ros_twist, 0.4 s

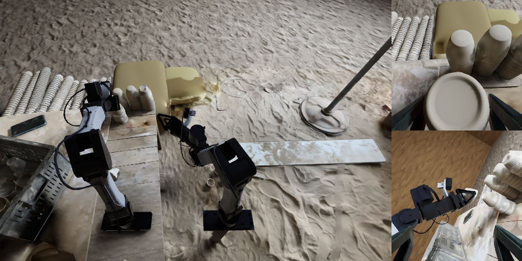R 366 62 727, 61 78 15, 45 -18 -88, 88. L 508 336 675, 76 10 -64, 12 -99 0, 65. Camera -187 -48 1427, 57 -3 -82, -2 -100 2

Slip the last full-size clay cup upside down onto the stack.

right_twist: {linear: {x: 0.000, y: 0.000, z: 0.000}, angular: {x: 0.00, y: 0.00, z: 0.00}}
right_gripper: {position: 0.088}
left_twist: {linear: {x: 0.056, y: 0.016, z: -0.056}, angular: {x: 0.00, y: -0.05, z: 0.01}}
left_gripper: {position: 0.063}
